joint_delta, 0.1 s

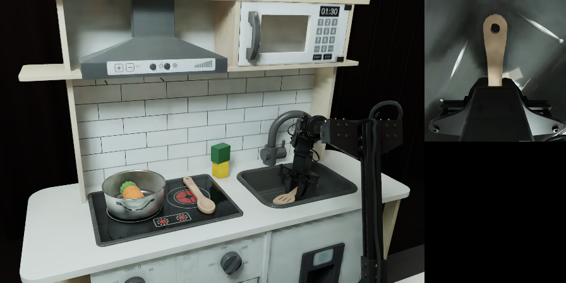R joints -24 26 -11 4 80 39, 352 -145 92, -6 10 -99, -90 -43 1, 16. Camera -228 362 497, 84 -41 -36, -43 -90 2

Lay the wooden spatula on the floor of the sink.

R499505514506483501484
